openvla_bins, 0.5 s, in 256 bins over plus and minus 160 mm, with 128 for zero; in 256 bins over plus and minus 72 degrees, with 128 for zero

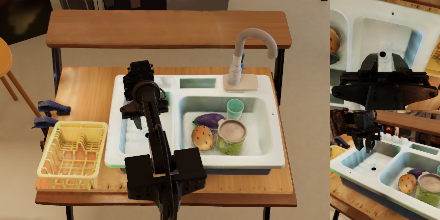R -42 25 882, 2 61 79, -98 16 -9, 21. Camera 847, -1 -60 -80

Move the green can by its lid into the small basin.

215 130 126 127 121 118 102
